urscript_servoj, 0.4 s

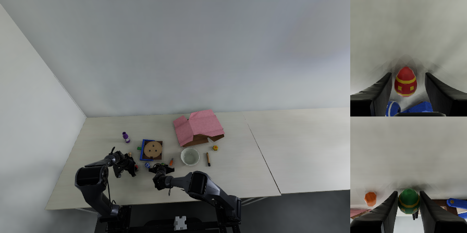R joints 73 129 -76 -58 44 -63, 279 68 17, 65 -2 -76, 4 100 1, 30. L joints 2 102 -40 -28 30 -91, 276 258 19, 12 -23 -96, 89 47 0, 48. Camera -76 10 987, 64 -4 -77, -4 -100 2
servoj([1.2815, 2.2436, -1.3287, -1.0209, 0.7715, -1.1017]) # right
rq_move(179) # right
servoj([0.0274, 1.7815, -0.7053, -0.4913, 0.5225, -1.5904]) # left
rq_move(133) # left

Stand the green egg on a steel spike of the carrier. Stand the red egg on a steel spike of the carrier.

rq_move(191) # right
servoj([0.1886, 1.8231, -0.6891, -0.8117, 0.6354, -1.1157]) # left
